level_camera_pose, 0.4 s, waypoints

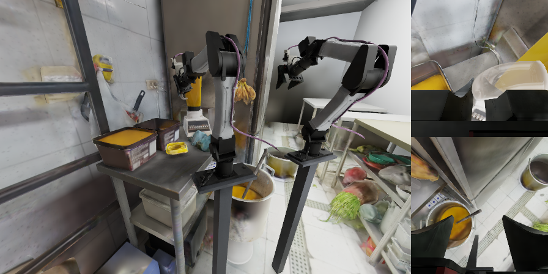R 452 33 896, -27 55 79, 95 0 33, 87. L -151 72 894, -53 35 77, 78 -17 61, 15. Camera 929, 0 36 93, 100 0 0
R613508474473555579595500533087 L462518473447535577578483561015

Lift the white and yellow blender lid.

R602512468458556571586500551081 L463514450443530577576483563000
